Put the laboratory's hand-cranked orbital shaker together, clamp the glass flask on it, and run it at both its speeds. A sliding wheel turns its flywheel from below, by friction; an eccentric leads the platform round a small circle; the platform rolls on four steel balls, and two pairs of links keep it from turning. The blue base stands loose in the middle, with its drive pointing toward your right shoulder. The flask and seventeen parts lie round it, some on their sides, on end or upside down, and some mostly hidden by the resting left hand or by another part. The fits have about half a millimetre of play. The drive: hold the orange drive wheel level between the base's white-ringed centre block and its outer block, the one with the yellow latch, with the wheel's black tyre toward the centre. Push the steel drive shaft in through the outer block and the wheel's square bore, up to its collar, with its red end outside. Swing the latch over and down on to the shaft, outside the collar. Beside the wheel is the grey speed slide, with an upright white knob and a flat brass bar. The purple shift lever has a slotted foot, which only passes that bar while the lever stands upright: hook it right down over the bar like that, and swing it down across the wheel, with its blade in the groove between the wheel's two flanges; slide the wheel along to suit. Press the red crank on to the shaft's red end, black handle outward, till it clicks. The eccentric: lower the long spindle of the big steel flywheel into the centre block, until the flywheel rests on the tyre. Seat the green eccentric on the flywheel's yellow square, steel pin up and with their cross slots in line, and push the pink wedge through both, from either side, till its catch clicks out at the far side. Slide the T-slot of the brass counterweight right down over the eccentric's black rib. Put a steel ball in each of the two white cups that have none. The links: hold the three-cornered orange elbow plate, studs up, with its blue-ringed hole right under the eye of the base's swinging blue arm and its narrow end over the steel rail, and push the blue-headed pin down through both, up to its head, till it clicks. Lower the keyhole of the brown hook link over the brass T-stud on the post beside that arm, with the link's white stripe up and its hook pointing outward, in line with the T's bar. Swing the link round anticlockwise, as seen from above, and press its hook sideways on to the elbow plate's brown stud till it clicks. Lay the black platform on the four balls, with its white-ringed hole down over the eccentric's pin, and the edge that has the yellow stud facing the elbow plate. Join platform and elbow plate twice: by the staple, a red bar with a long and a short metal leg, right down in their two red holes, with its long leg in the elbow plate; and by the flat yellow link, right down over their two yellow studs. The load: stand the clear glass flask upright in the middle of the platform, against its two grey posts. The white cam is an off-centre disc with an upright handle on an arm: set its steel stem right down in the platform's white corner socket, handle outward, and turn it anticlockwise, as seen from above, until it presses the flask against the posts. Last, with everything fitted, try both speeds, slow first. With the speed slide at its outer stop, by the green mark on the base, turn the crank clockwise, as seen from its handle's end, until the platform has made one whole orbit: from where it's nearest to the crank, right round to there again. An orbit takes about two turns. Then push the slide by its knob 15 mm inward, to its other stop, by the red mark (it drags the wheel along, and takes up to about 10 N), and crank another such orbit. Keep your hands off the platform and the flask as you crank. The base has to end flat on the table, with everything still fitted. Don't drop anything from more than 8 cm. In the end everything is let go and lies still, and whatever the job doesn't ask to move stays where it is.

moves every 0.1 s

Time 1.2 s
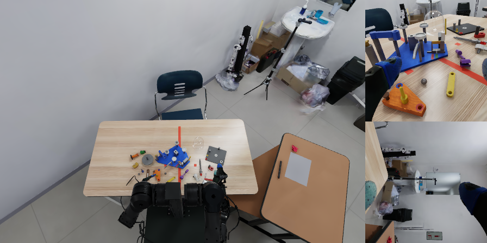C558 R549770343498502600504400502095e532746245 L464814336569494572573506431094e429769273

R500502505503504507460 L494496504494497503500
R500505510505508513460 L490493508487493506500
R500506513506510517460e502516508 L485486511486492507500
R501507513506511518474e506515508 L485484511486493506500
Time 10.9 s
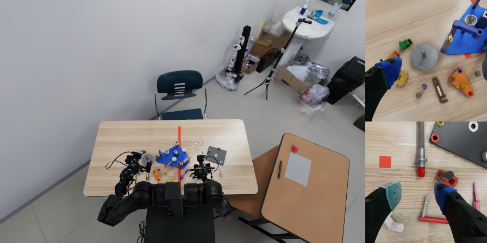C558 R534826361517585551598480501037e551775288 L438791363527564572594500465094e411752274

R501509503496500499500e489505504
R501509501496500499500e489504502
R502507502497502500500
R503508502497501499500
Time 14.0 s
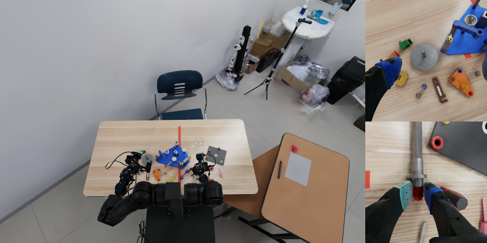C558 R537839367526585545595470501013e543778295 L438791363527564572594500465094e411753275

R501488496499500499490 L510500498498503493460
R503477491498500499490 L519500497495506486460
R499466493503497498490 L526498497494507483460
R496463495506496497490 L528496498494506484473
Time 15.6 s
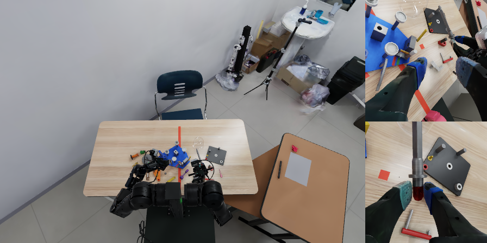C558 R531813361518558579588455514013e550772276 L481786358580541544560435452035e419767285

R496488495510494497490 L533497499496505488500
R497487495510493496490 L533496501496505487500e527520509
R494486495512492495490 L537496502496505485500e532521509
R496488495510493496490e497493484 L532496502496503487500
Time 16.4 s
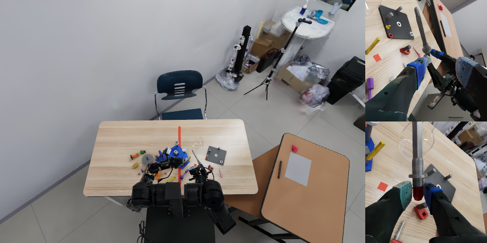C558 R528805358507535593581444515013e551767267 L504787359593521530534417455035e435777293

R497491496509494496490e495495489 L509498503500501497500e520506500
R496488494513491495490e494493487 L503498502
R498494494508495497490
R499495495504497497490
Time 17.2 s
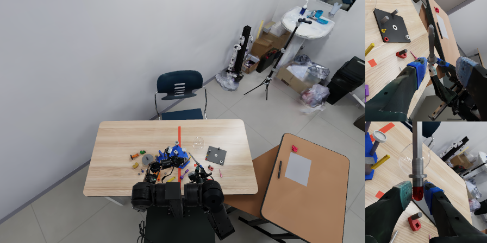C558 R525800355497520598576437516013e548764261 L505786360593519530531417454035e442779293

R496491497504498498490
R497491497504498499490
R498494498e494498495
R499495500e493499495
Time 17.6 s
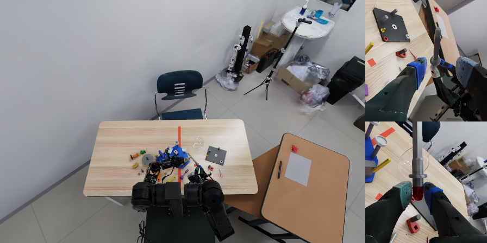C558 R524799354495517598575436515013e547763260 L505786360593519530531417454035e442779292

R500497500
R500497500
R499497500
R499497500
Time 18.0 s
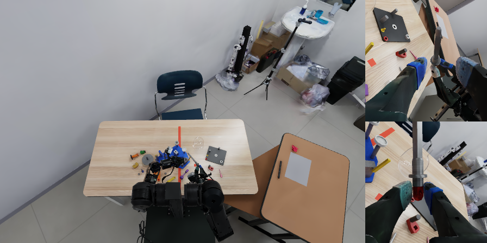C558 R524799354495517598575436515013e546763259 L505786360593519530531417454035e442779292

R500497500
R500498500
hold
hold
hold
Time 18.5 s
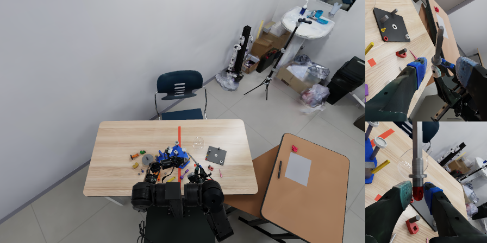C558 R524798354495516599575435515013e546763259 L505786360593519530531417454035e443779292

L507501502498498502488
L513502505497497503488
L516499505497498502493
L512497504
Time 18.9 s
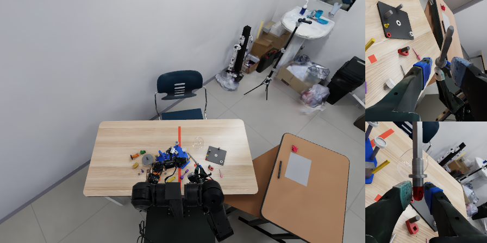C558 R524798354495516599575435515013e546763259 L509788361592524531536416460023e445780293

L509497505
L507499505
L508500505
L508500505e497500508
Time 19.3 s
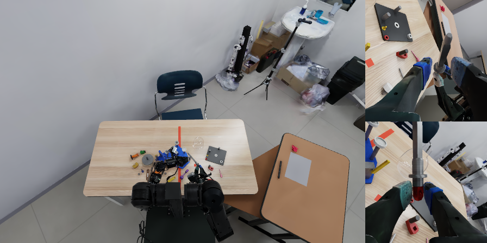C558 R524798354495516599575435515013e546763259 L512788362592524532536416459023e447780294

L507499504e495499508
L504500503
L503501504
L502500503500499501476
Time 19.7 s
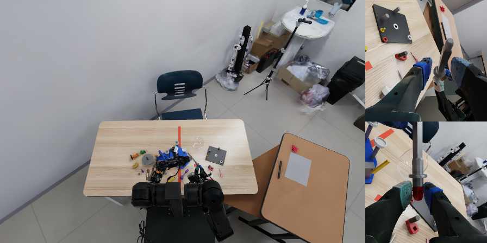C558 R524798354495516599575435515013e546763259 L514789362592524532536416459017e446780296

L501499503500499500476
L500498503500499500488
L500499503500499500492
L500499502500499500492
L500499502500499500492
L500499503
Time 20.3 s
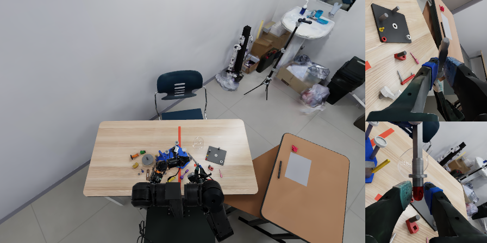C558 R524798354495517598575435515013e546763259 L514789362592524531536416459008e446780296

L499499503
L500499502
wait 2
R500501502500501500519
R501502504500501501519
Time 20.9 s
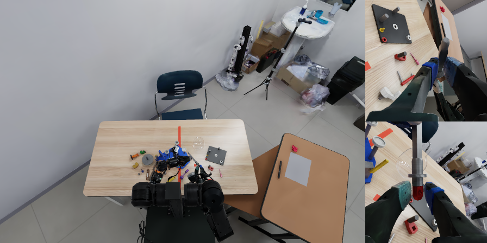C558 R525798354495515599575435514022e546763259 L514789363591525532537416460008e446780296

R501501494499501501515
R501501485498500500500e493489487 L501499498
R501502485e491490486 L500499498
R502504487 L500498498
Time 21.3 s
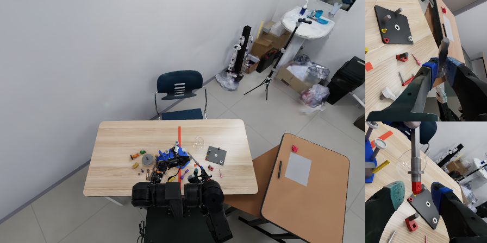C558 R524796351495514599575435513030e544760256 L514789363591525533537416460008e446780296

R501503488
R501503487
R502503489
R502503490e492493492
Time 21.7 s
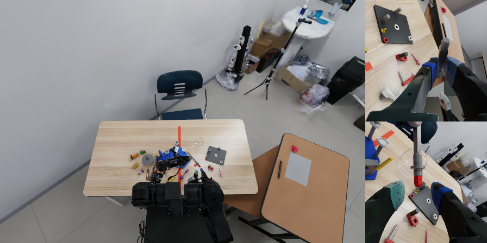C558 R524796347495514599575435513030e544758253 L514789363591525533537416460008e446780296

R502503491e491493492
R501504491
R501503492
R501504495
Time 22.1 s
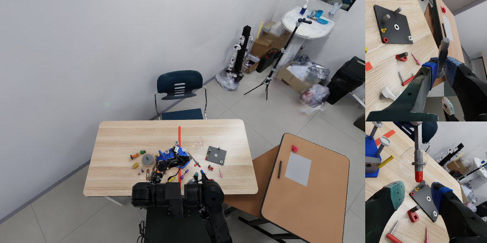C558 R524795344495515599575435514030e542756251 L514789363591524533537416460008e446780296

R501504497
R501504498
R501504498
R501505498
R501504498
R501504499
R501503499
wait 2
R501503504505494496507 L496502502493496501492
R501504508511489493507 L491503504487491502492
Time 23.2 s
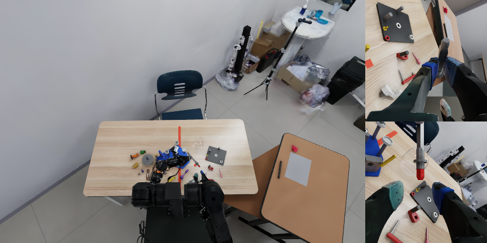C558 R524796344490512599573433515034e543756252 L513789364590528534539414466008e446780296

R502504509513488491500 L487503506485489502492
R502505508512488491500e500515513 L487504505484489502492
R501506507512488492500e496515513 L486502510486489503492
R502506507511490493500 L488498514489490503492
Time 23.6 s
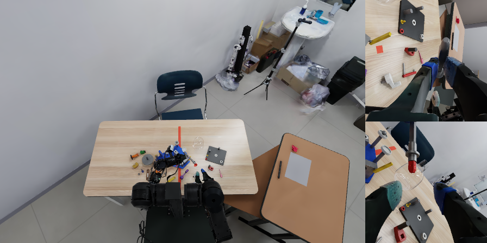C558 R525798347475497597562423514036e545762257 L507792367582540541546412493008e447780295

R500504505507493495500 L492497511494493502492
R500503505507492494500 L494497510493493502492e498499507
R498503505510490493500e496513514 L493502508488490503492e499500507
R500503505507493495500e491511510 L495500507494494502492
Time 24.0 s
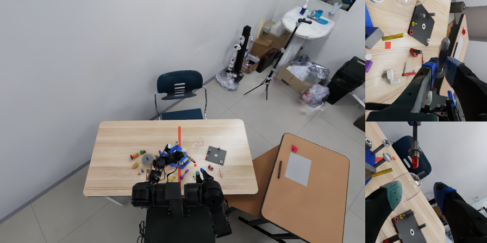C558 R524799349463488592554417511036e545766262 L503792370576548544549413511008e447780297

R499502507503497498500 L499497503
R495500506503497498500 L500498501
R494499508503496498500
R494499507502496499500
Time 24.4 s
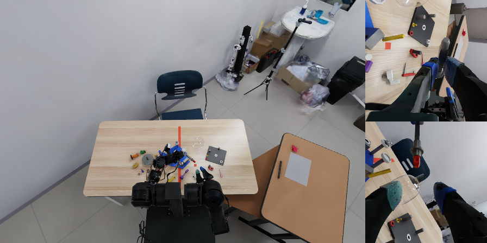C558 R524800351460487591552415510036e543768265 L503792370576548544549413511008e447780297

R494498507503496499500e492506506
R494499506503496498500e491507506
R498500506
R499499503
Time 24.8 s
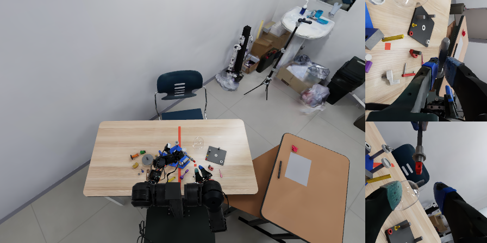C558 R522799353456485589550414510036e542770267 L503792370576548544549413511008e447780298

hold
hold
hold
R495498508499499501489
R492497513498499502489
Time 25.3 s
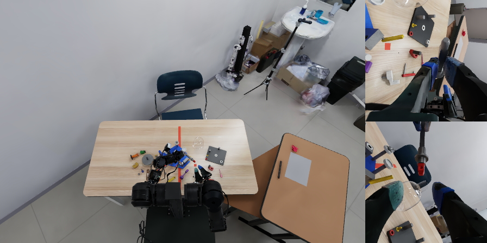C558 R521800354456486589550414512030e541770267 L503792370576548544549413511008e447780298

R492494516500500502492
R492495513500500502500
R493497511
R495497509
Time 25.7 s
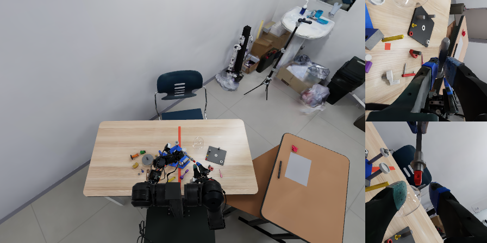C558 R519798359456486589552415512025e540772269 L503792370576548544549413511008e447780298

R496498508
R496498508
R496498506
R497499505
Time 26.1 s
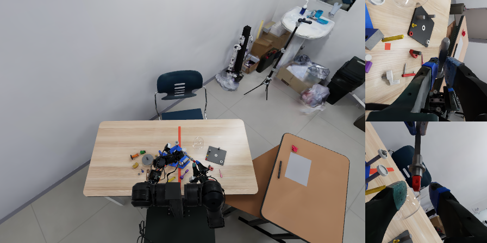C558 R517798361456485589552415512025e540773271 L503792370576548545549413511008e447780298

R497500505
R498500504500500500475
R498501501499499500475
R500500501499500500487
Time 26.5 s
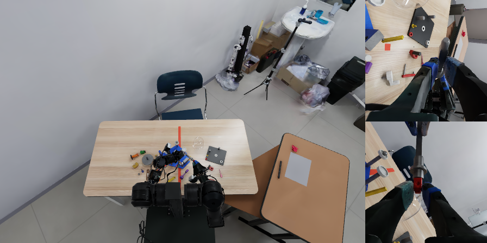C558 R517798362456486589552416512009e540773272 L503791371575548545549413511008e447780298

R500500500500500500492
R500499500500500500492
R500500500500500500492
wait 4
L499504497499500500514
L498508493498501501513
